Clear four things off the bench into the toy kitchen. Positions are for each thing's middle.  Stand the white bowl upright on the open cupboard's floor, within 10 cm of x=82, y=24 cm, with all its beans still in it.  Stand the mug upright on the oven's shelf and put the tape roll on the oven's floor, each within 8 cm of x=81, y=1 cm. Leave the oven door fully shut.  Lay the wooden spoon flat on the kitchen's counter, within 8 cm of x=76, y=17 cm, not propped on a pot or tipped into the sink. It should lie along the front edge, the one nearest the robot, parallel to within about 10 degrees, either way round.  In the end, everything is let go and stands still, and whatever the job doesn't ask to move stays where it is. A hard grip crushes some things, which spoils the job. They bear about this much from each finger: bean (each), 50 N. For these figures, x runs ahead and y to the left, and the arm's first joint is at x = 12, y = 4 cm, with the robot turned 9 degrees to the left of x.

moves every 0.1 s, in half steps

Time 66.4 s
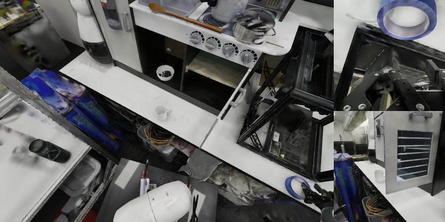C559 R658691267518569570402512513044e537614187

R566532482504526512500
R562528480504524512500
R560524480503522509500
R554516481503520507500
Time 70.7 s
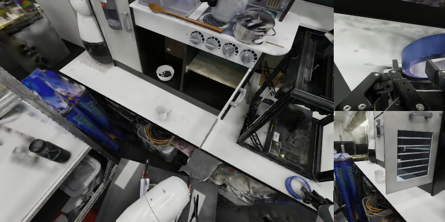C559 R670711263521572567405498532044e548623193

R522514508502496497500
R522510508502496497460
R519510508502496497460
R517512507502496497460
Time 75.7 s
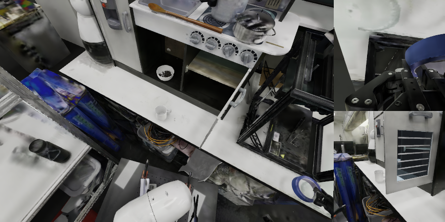C559 R661685263521569570404500529016e535612187

R384384544508504503490
R374386545505504503490
R371392547504506505490
R371400549504506505490
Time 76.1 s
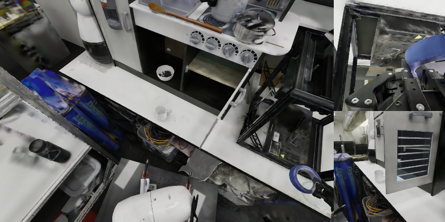C559 R647666270521564574404498528016e523603184

R374404549504506505490
R375408550504506505490
R378408550504508505490
R380410551505508506490
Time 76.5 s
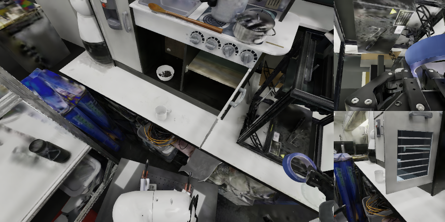C559 R632648278521562576404497529016e509596183

R380412551505506506490e396476496
R382414552505506506490e401486495
R380412553507504507490
R378406554510504507490
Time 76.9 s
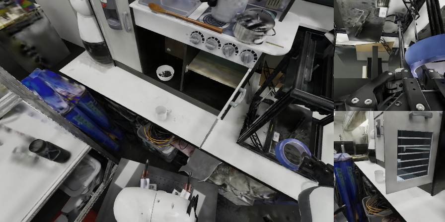C559 R618631286523561576405496531016e496593183

R376404553512502508490
R373404551512502508490
R373406551512500508490
R373408551512500508490
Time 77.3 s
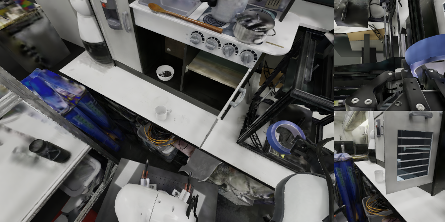C559 R603613294523557579405494532016e486594182

R374412552509500508490
R376422553507504507490
R376432556503506507490
R385456554499508504490
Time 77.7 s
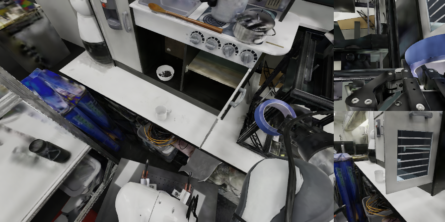C559 R587597302524553581406494533016e479595182

R396476552495510504490
R409494547493512503490
R417504547490516500490
R420510549488518499490
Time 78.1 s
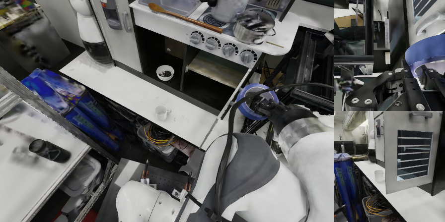C559 R573590310528555578407496536016e471595184

R426516551488520496490
R429524553486524495490
R434532554485526494490
R436538553481528492490
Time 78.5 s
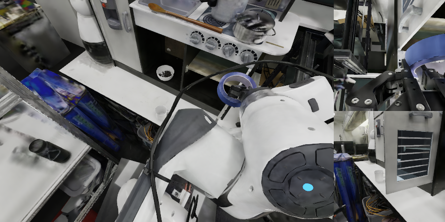C559 R559588319536559573410502543016e463594188

R463538535485524494490
R472546537483524493490
R474550541481526492490
R465554551480530491490
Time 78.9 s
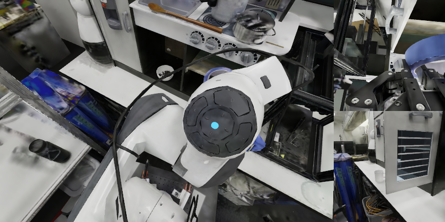C559 R550589326545561565414509550016e456592194

R462564559480532491490
R466572559480534491490
R480572550480532494490
R491580548483530496490
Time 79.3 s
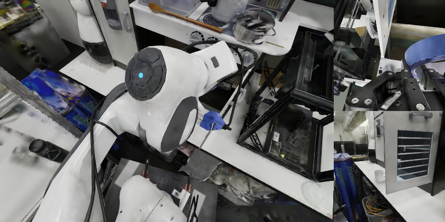C559 R540595336555563555421518558016e448590202

R497586547485530497490
R504580539488526499490
R513586541492526502490
R520592541493524503490
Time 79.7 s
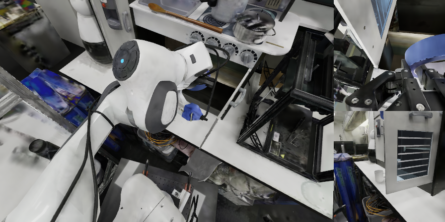C559 R536604343560565546427521565016e444588209

R524590539496522502490
R533600537498522503490
R539608534501520506490
R543616532503520507490
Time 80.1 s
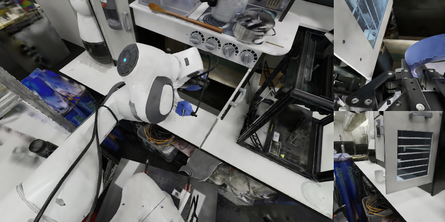C559 R535614350562566542431520570016e443585217

R541594518502516504490
R542594517504516505490
R542596517505516506490
R544608521505516506490
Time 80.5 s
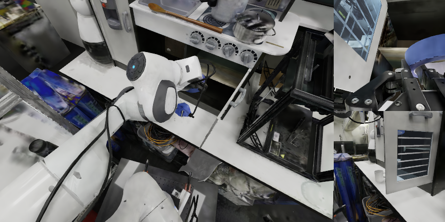C559 R537625355562567542434516573016e444582223

R541596514503514507490
R543600515503514507490
R542602517504516508490
R542612520507516507490
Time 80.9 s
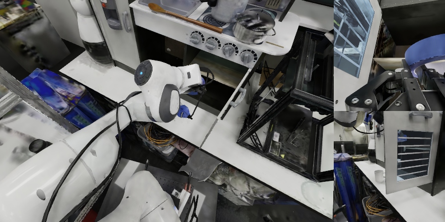C559 R539636360561567541436512576016e445579231

R541596511505514506490
R541598511504514508490
R543600512504514508490
R544608518506516509490
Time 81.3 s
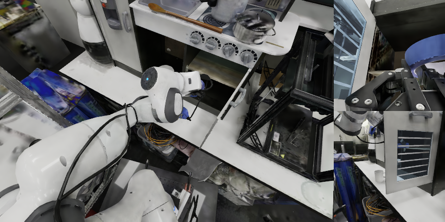C559 R541647365561568541439507579016e447577241

R539594510504514508490
R540594516504514508490
R538592522504512508490
R541596528505512506490
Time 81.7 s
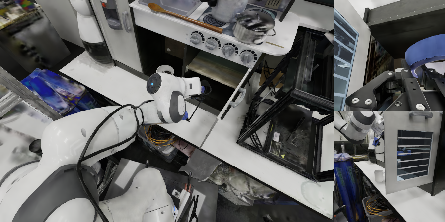C559 R544658369561568541442504581016e449577253

R543598537504510508490
R545596543503510507490
R544586542503508507490
R545578551503506507490
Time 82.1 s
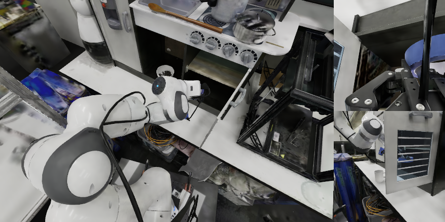C559 R547670377560569540443502582016e452578268

R546574556503504507490
R544564550501504506490
R550562551501504506490
R555560555501504506490
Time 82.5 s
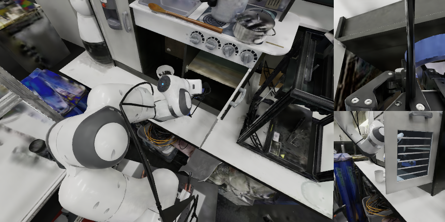C559 R550679386559570540442502581016e457581280

R550548540502504504490
R559542538
R565536535
R558532525
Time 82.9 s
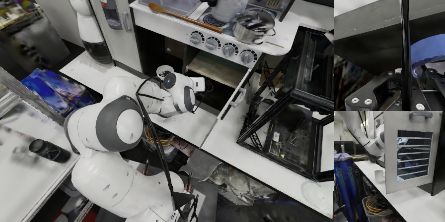C559 R554684394557571541442500581016e463583289

R563528522
R562526516
R560524515
R553520508
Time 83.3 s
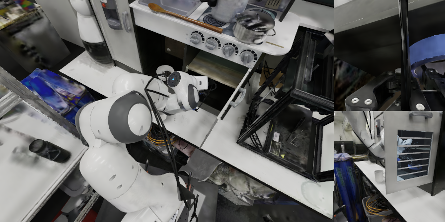C559 R559686398558571540443500582016e466586294

R550520505
R545522502
R542524502
R540522498
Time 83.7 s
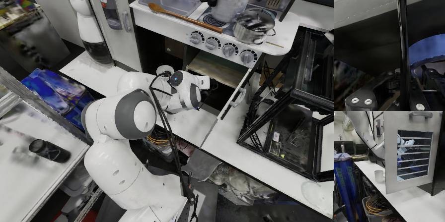C559 R562687400558571540443500582016e468587297

R537524496
R532526493
R530524492
R528522490
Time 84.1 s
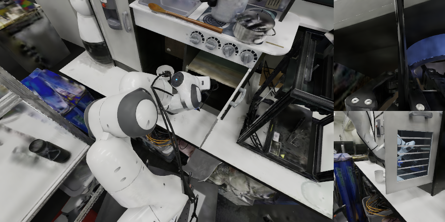C559 R563689400558571540443501582016e469588298

R528520490
R528516490502502501523
R528514490502502501523
R530512489502502501523
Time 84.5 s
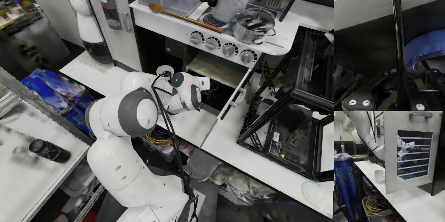C559 R563690401558571541442500582028e469589299

R528512488500504500515
R526514487500504500506
R522512489
R515510493
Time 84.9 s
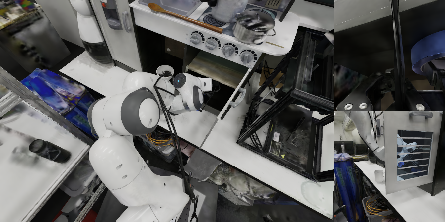C559 R566691399559571540443500582039e471589300

R506506495
hold
hold
hold
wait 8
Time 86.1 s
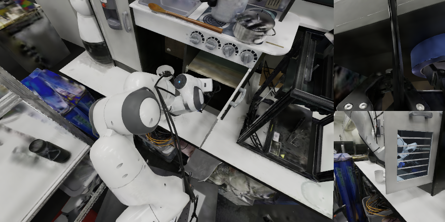C559 R567692399559571540443501582039e471590301

hold
hold
hold
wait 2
R496490495
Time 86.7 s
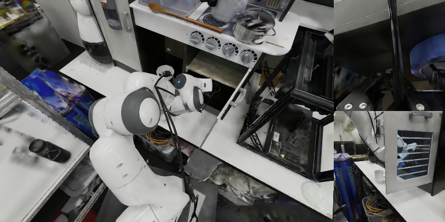C559 R566692399559571540444500583039e470590300

R491480492
R472460481
R456448469
R434450455
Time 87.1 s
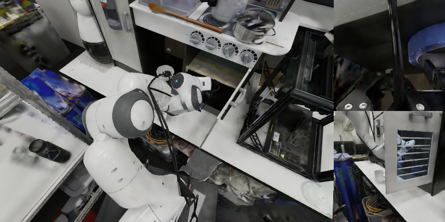C559 R564685398560568541443501582039e466588296

R421462443498500506500
R415476434495500507500
R438492445495502507500
R436498451494500505540
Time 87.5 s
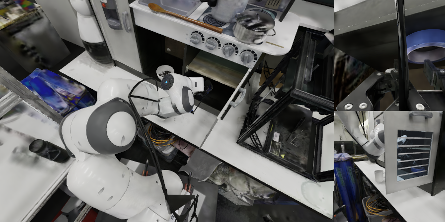C559 R552680392559568542442500581040e458583286

R433498456494496505540
R421496455492494504540
R437500464492496504537
R432506472492492504528
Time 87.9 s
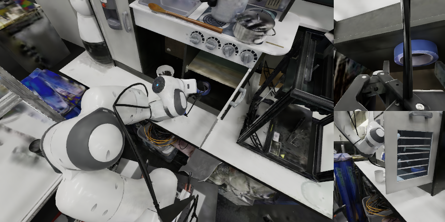C559 R542678387557569544439500579072e453581277

R427508479491486503519
R416506481490482500511
R433508485490484500500
R428510484488484499500
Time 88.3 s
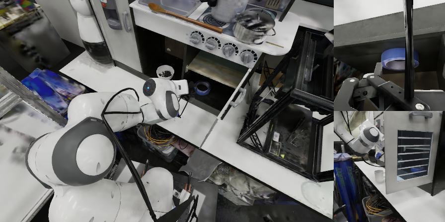C559 R530677386554570548433501574087e450580270

R426512483487482498500
R418510482488480496500
R436510483489484498500
R437514476492486497500
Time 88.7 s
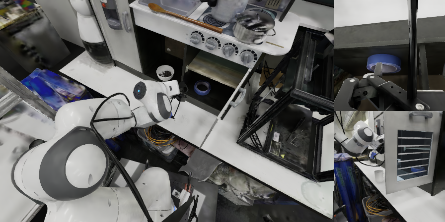C559 R518677385550570551426503567087e447579264

R437518468495488494500
R429520463497486493500
R425522453502488489500
R430520447510490485500
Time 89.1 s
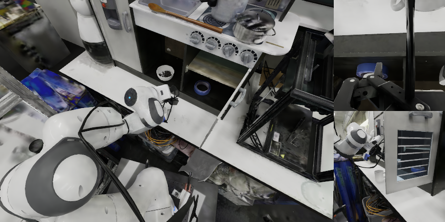C559 R505681381546571554421503562087e443581257

R436520441514494483500
R445522435518500481500
R448524430521502480500
R452526428524504480500
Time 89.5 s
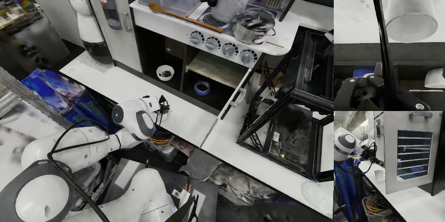C559 R493685372546565560420502560087e433588245

R473518445521504480500
R479514449521504480500
R485512455520504482500
R482514459517504485500
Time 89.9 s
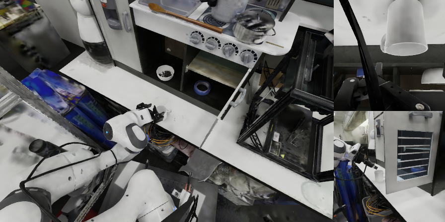C559 R487688365550557565421501561087e424600233

R483514461516504487500
R488512468514504487500
R494512474511504488500
R499512477507506490500
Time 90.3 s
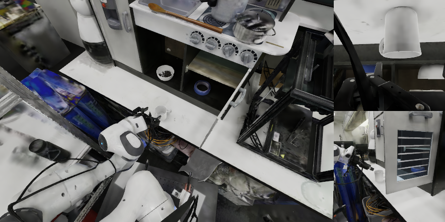C559 R483689360551550569420499560087e421608224

R502512480506506492500
R501514481504506491500
R500516478503506492500
R500518478503506492500
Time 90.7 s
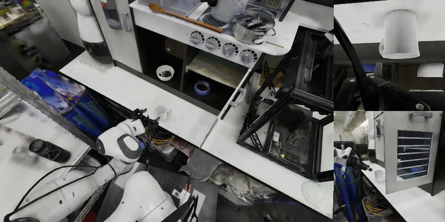C559 R481689358552548571420498560087e420612219

R503514482503506492500
R507512486502506494500
R511510491500506493500
R513512492499506494500
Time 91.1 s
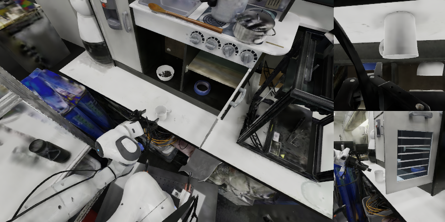C559 R481689357553546571420498560087e420614216

R512514494499506494500
R512514494499506494500
R508510496499504494500
R506506499
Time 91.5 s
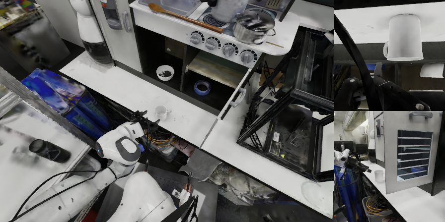C559 R482691356555545570422500562087e420616216

hold
hold
R496500502
R496500502
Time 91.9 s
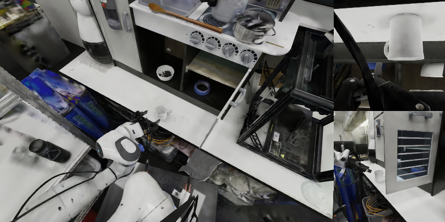C559 R482691356556544570422501562087e419617215

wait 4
R503504502
R507508505
R514518515
R521528522
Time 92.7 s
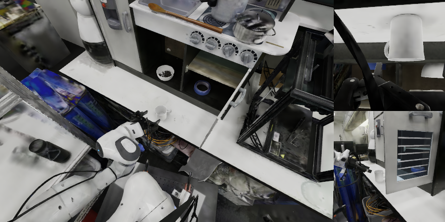C559 R483692357557545569422501563087e419618217

R524538531
R527542538
R528540541
R526538543
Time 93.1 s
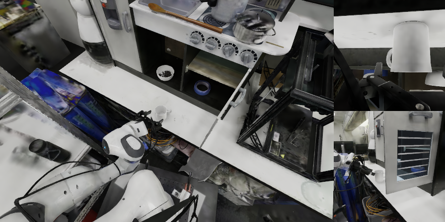C559 R487698360557546568423501564087e415620227

R525534544
R523532545
R519528542
R517524539502494501500
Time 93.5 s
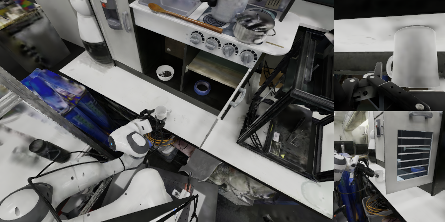C559 R492702365558546568423501564087e412623238

R508518530502494501500
R501512520502494501500
R495506514502494501500
R492504509502494501500
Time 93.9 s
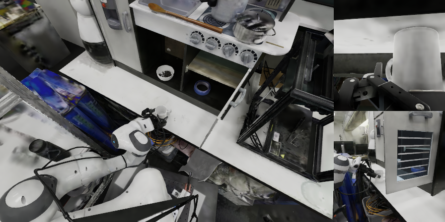C559 R493703368558546568424501565087e411624243

R493504507502494501460
R494504505502494501460
R497504505500494500460
R501502503500496500460
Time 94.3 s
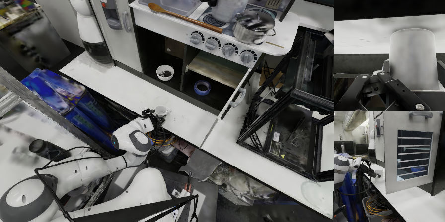C559 R492704369556545569422500563067e411625243

R502502501500498500460
R501502498500500500460
R499502497500500500460
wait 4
R499492497
R499482497
R499452497
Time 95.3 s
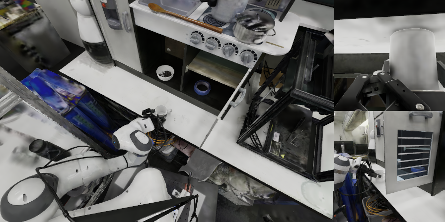C559 R492704369555545570422500562067e411625244

R499422497
R499396494
R500386490
R499410484493502503490
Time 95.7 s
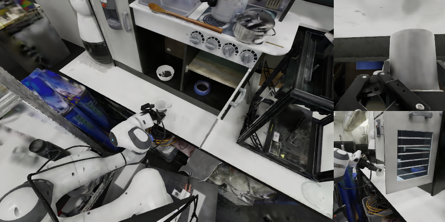C559 R492690371555542572421498562067e413620240

R500436483491502503490
R503468482491502503490
R505484486490502500490
R505490489493502500490
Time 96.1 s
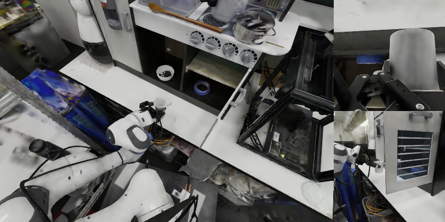C559 R492685370555544571421498562067e415613236

R506490492494502498490
R506490492494502498490
R506490492494502498490
R503490492
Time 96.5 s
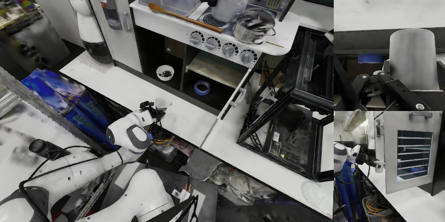C559 R492684369556544570422500562067e416613236

R501494496
R499498497
hold
hold
